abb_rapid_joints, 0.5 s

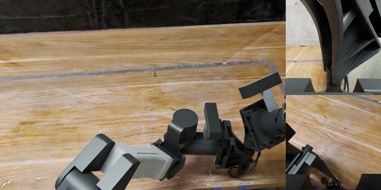R joints -17 84 62 -36 -25 -34, 337 -302 121, 58 26 -77, 41 -91 0, 25. L joints -47 148 100 46 49 0, 338 -302 64, -11 -99 -2, -99 11 2, 22. Camera -118 0 769, 70 -6 -71, -9 -100 -1
T_ROB_R: MoveAbsJ [-17.1,84.4,62.4,-36.2,-25.0,-34.3], vmax, fine, tool0;
T_ROB_R: g_MoveTo 25.2;
T_ROB_L: MoveAbsJ [-47.3,147.6,99.6,46.0,49.1,0.3], vmax, fine, tool0;
T_ROB_L: g_MoveTo 21.8;

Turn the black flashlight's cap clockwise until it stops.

T_ROB_R: MoveAbsJ [-12.4,80.4,57.7,-29.3,-10.2,-12.6], vmax, fine, tool0;
T_ROB_R: g_MoveTo 21.0;
T_ROB_L: MoveAbsJ [-47.2,147.6,99.6,46.0,49.2,0.3], vmax, fine, tool0;
T_ROB_L: g_MoveTo 0.0;
